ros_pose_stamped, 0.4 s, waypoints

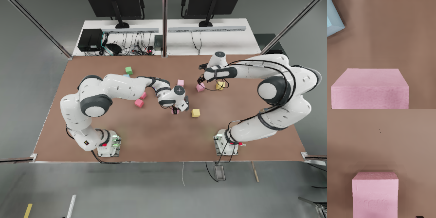R 512 -372 113, 0 0 -100, 28 -96 0, 85. L 235 -71 112, 3 -1 -100, -100 5 -3, 54. Camera -110 30 1031, 36 0 -93, -1 -100 0
right_pose: {position: {x: 0.5117, y: -0.3716, z: 0.1131}, orientation: {x: 0.990, y: 0.139, z: 0.002, w: 0.000}}
right_gripper: {position: 0.0852}
left_pose: {position: {x: 0.2349, y: -0.0712, z: 0.1116}, orientation: {x: -0.690, y: 0.724, z: -0.012, w: 0.006}}
left_gripper: {position: 0.0545}

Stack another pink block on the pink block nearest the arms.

right_pose: {position: {x: 0.5107, y: -0.3718, z: 0.1129}, orientation: {x: 0.990, y: 0.139, z: 0.001, w: 0.000}}
right_gripper: {position: 0.0856}
left_pose: {position: {x: 0.2292, y: -0.0592, z: 0.1298}, orientation: {x: -0.687, y: 0.726, z: 0.003, w: 0.001}}
left_gripper: {position: 0.0139}
